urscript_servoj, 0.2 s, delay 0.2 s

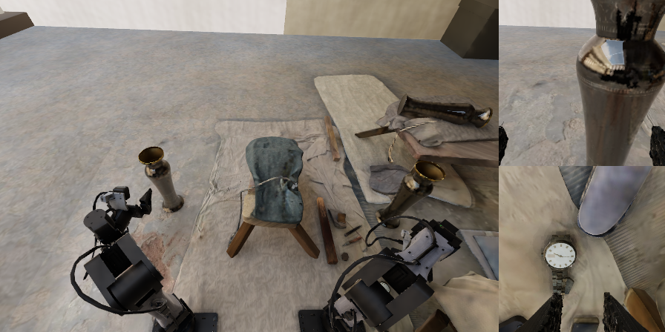R joints -59 80 62 -68 9 -32, 101 -452 116, -10 -13 -99, -47 -87 16, 29. L joints 47 93 41 50 54 1, 379 425 218, 99 -14 -2, -14 -99 2, 93. Camera -115 28 870, 68 -1 -73, -2 -100 0
servoj([-1.0371, 1.4036, 1.0815, -1.1838, 0.1520, -0.5568]) # right
rq_move(176) # right
servoj([0.8127, 1.6242, 0.7108, 0.8772, 0.9411, 0.0208]) # left
rq_move(2) # left

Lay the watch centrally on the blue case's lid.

servoj([-1.0504, 1.3553, 0.9470, -1.0949, 0.0985, -0.6350]) # right
rq_move(174) # right
rq_move(0) # left
